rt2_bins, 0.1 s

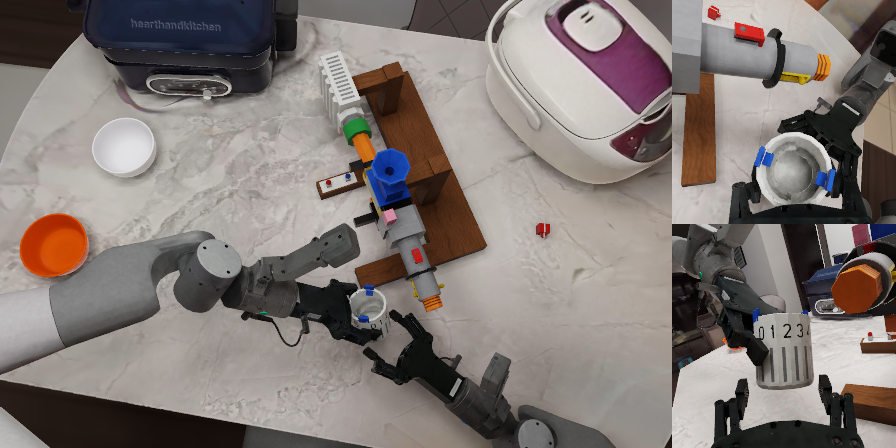R 280 -32 106, 46 88 16, 88 -41 -24, 67. L 303 4 137, 4 -82 -58, -85 -33 41, 57. Camera 178 29 949, 30 5 -95, 16 -99 0

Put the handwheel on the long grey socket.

0 129 131 129 128 128 128 10 128 128 128 128 128 128 194
